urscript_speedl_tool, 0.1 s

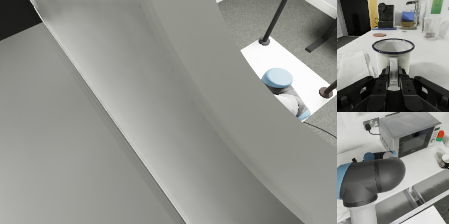R 32 988 64, 63 21 -75, -77 0 -64, 13. Camera 1037, 0 89 46, 100 0 0

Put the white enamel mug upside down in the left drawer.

speedl(in_tool([0.112, -0.018, -0.029, -0.02, 0.02, 0.24]), a=5)
rq_move(255)
